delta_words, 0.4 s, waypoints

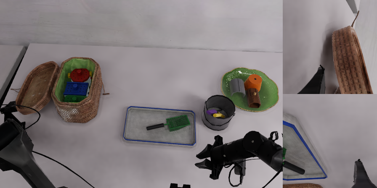R 197 852 388, -55 82 15, -26 1 -97, 28. L -479 875 591, -21 32 92, -8 -95 31, 97. Camera 957, 0 78 62, 100 0 0

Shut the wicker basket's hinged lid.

R right 1 tipaway 0 open 1 L left 3 down 15 away 5 tipaway 2 cw 1 tipright 4 open 1
